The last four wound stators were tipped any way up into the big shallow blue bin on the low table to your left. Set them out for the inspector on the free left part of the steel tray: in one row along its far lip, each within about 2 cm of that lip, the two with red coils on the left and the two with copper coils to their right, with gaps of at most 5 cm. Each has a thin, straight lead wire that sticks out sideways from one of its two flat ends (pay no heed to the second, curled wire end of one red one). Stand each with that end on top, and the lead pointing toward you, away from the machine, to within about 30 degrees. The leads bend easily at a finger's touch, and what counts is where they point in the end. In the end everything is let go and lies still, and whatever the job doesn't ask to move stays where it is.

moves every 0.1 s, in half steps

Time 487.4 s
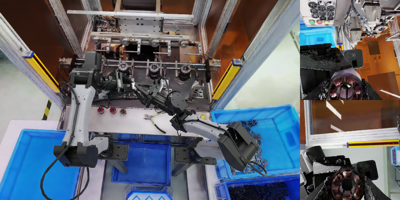C562 R483665354413480546476597496035 L483665353577560523484483597035

R502496500 L500502500498500500536
R500496498 L500502500498500500536
R500494498 L500502500500500500523
R502492498
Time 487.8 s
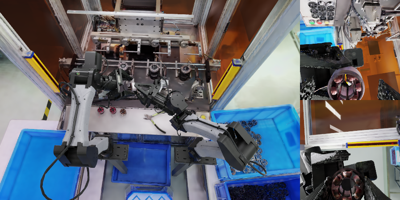C562 R483666354413481546476597495035 L483665353577560523484483597070

R502492498
R502492498
R502492498 L484498497504490500500
R502494498 L468492497508482501500
R502496498 L445490495514468503500
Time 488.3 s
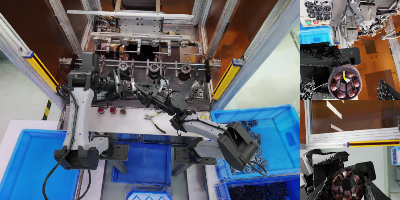C562 R483665354413480545475597496035 L482664353576559527481481596070

L429494492516462505500
L418510501515462511500
L413524510512468519500
L433530514506480518500
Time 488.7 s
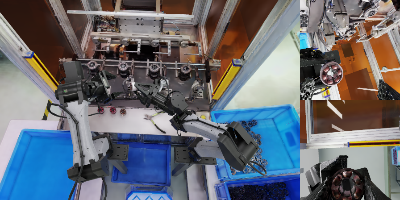C562 R483665354413479545475597497035 L467661353563557552460466585070

R496508496501502492490 L433540518506488524500
R491514493503502486490 L430546522506492526500
R491520493502504480490 L422550527507490530500
R487530489505506471490 L420556531507494532500
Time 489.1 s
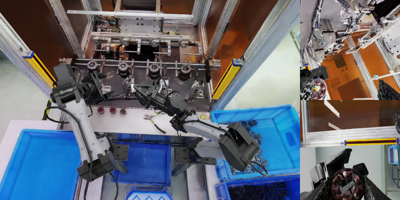C562 R482666352412483544479598497035 L457664355552560561458456579070

R487536491507508465490 L421560535507498532500
R488542495509510461490 L415560542509498533500
R488554501510512453490 L437546536508502527500
R488564503513514445490 L460530526508502519500
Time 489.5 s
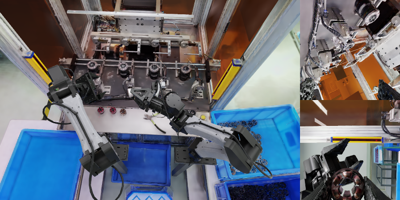C562 R479671349410495544495600501035 L447671359544565562462451578070

R490574505513514441490 L478518518505504514500
R495578507512514437490 L483514514505502508500
R501578506512514435490 L485514511503500506500
R505576506514514434490 L487514511
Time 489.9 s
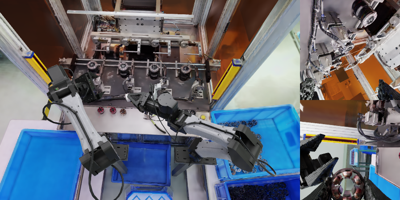C562 R476680348413515547520598506035 L446672360542565563464448578070

R508574503514514432490 L489512509
R512576503512514431490 L493508507
R514576503512514429490 L494504505
R518578504512512429490 L498504502
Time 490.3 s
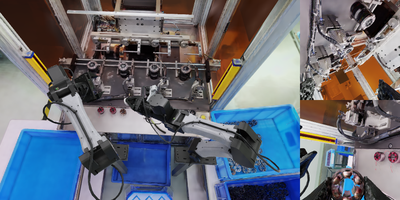C562 R475686346420534550545589511035 L445673361541565563465447577070

R525580508513512426490
R529580511513512426490
R529580515513512426490
R530580517514512428490
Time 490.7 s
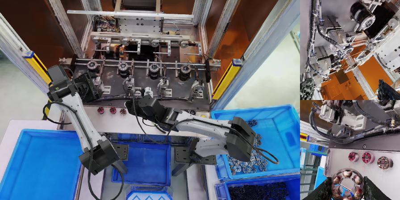C562 R475695347434552554568572513035 L445673361541565563465447577070

R530586523513510426490
R530586525513510426490
R531590529513508426490
R533590529513508426490
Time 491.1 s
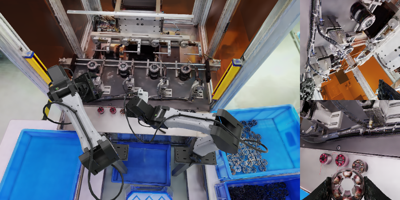C562 R474706350452566558586550514035 L445673361541565563465447577070

R537594531511506427490
R539594531512506429490
R538570523509504443490
R540562517507502449490
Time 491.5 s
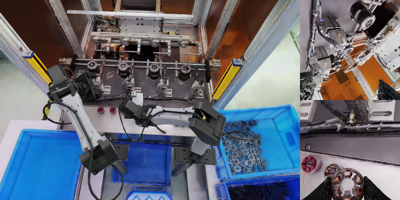C562 R475718354469573560595529513035 L445673361541565563465447577070

R537554511506502455490
R533556511504502455490
R535554507502502458490
R537546505503500462490
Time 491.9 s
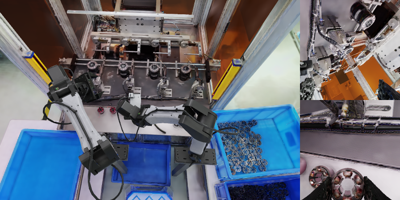C562 R475726355478577560597518513035 L445673361541565563465447577070

R538538503503500466490
R536534501501500468490
R536534501501502468490
R534534501501502470490
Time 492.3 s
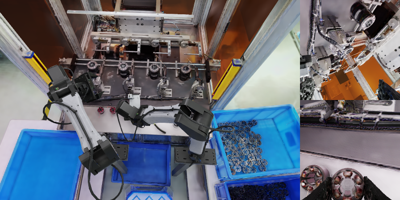C562 R475729356480578560598514514035 L445673361541565563465447577070

R536534501501502470490
R538534499501502470490
R536528499501502472490
R536520501501502472490
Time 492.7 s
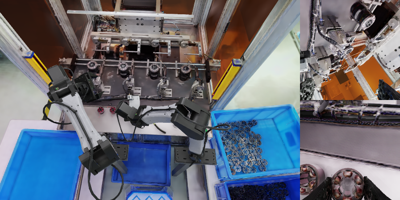C562 R476731355483579559598511514035 L445673361541565563465447577070

R534516501504502474490
R536514501504502474490
R538518499504502474490
R538518499502502474490
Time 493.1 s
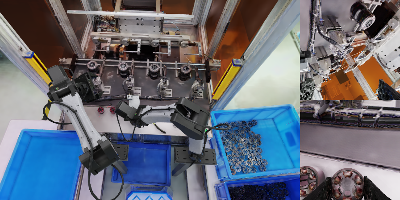C562 R476732356485579560599509513035 L445673361541565563465447577070

R536516497502500476490
R528512495500500482490
R520506496499500488490
R512504497499500492490
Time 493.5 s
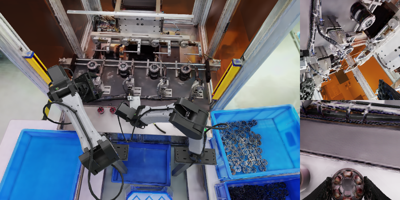C562 R480733356491579560599501513035 L445673361541565563465447577070

R508504497
hold
hold
hold
hold
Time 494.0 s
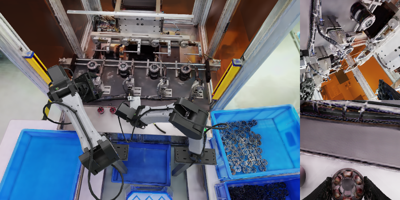C562 R480733356492579560599499513035 L445673361541565563465447577070

R498500500500500502519
R498500500500500502519
R498500498498500502514
hold
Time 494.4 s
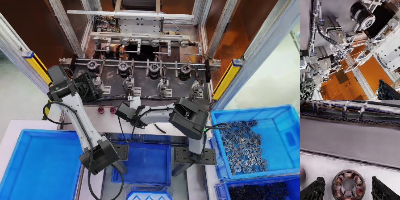C562 R480733356492579560599499513053 L445673361541565563465447577070

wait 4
R497478490503496508500
R494454480505494514500
R497416464508490525500
R500384454511486535500
R511374445514484541500
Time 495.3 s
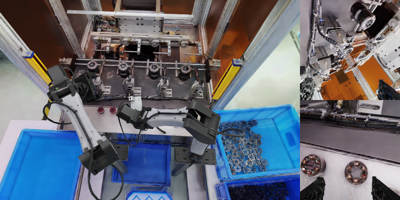C562 R479720350479574564598511519053 L445673361541566563465447577070

R517380440514484541500
R516428458506488526500
R510468479503494514500
R508502495
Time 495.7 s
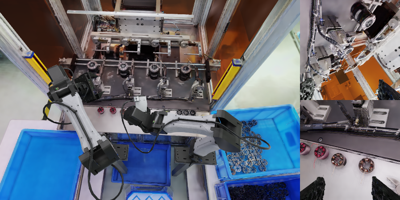C562 R480707344464567566593525526053 L445673361541566563465447577070

R508512497
R508510497
R508510497
R506506497
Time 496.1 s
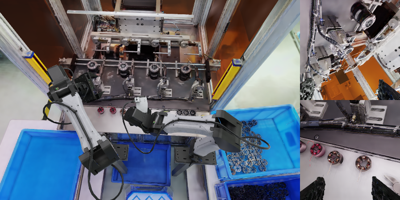C562 R481709344466568565594523525053 L445673361541566563465447577070

hold
R496492500
R496492500
R496494500
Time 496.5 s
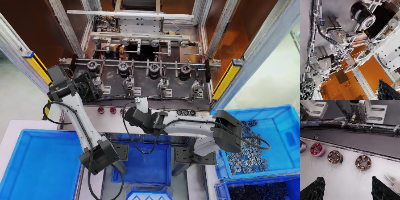C562 R481708344465567565594524526053 L445673361541566563465447577070

hold
hold
hold
hold
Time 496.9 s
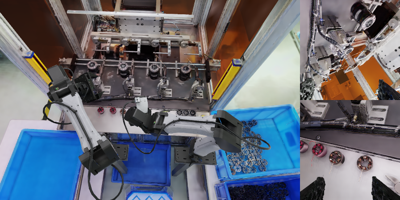C562 R481708344464567565593525526053 L445673361541566563465447577070

hold
hold
hold
hold
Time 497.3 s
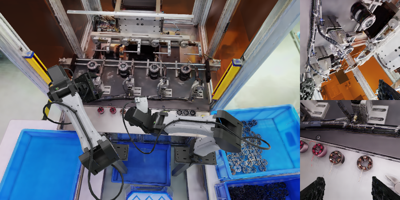C562 R481708344464567565593525526053 L445673361541566563465447577070

hold
hold
hold
hold
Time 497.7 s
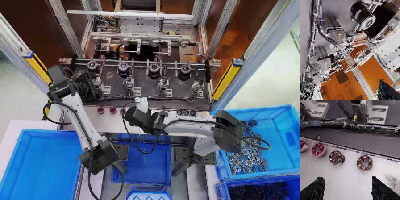C562 R481708344464567565593525526053 L445673361541566563465447577070

hold
hold
hold
hold
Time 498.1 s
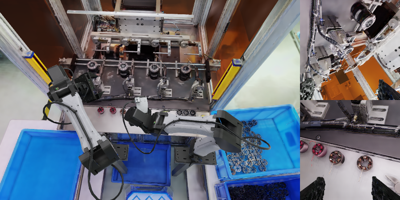C562 R481708344464567565593525526053 L445673361541566563465447577070

done
